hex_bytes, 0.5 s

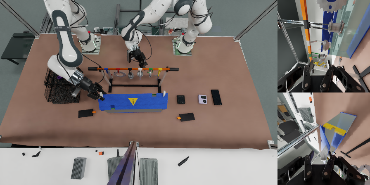R -232 728 210, 70 57 -42, -2 61 80, 60. L 59 791 477, 44 -12 -89, -6 98 -17, 58. Camera 1050, 0 95 31, 100 0 0

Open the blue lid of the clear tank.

7E96397F37A489984951E80080080080080080056A
